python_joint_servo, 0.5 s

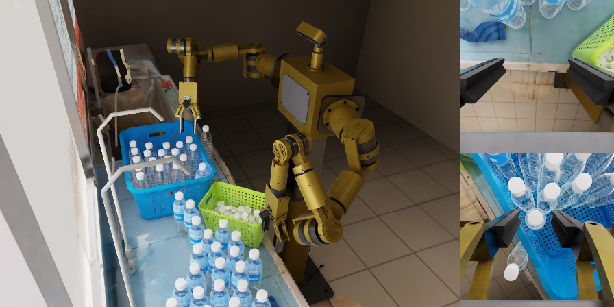R joints -5 63 44 -80 74 113 0, 471 -176 255, 15 27 -95, 87 -50 0, 47. L joints 20 45 -57 -113 -90 135 -76, 354 487 161, 2 1 -100, 1 -100 -1, 89. Camera 782 1238 1110, -28 -77 -56, -94 34 0
right.servo_j([-0.089, 1.103, 0.771, -1.388, 1.294, 1.968, 0.003])
right.gripper.move(0.047)
left.servo_j([0.357, 0.781, -0.989, -1.973, -1.570, 2.362, -1.330])
left.gripper.move(0.089)

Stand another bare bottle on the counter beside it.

right.servo_j([-0.167, 1.080, 0.747, -1.448, 1.276, 1.908, 0.015])
right.gripper.move(0.045)
